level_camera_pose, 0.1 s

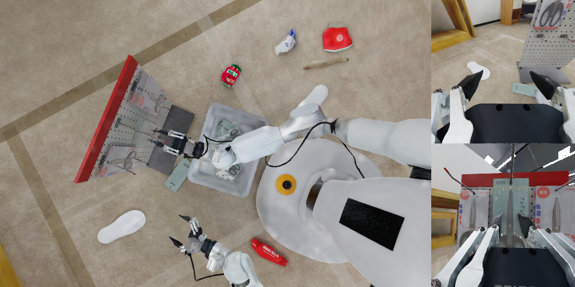R -217 731 57, -85 -45 27, 32 -3 95, 32. L -164 875 -302, -84 43 34, 37 0 93, 95. Camera 1184, 0 100 4, 100 0 0
R446683264415455527532497595032 L459719174416543534537500593095

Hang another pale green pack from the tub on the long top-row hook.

R446683264415455528532497595036 L459719175416543534537500593095
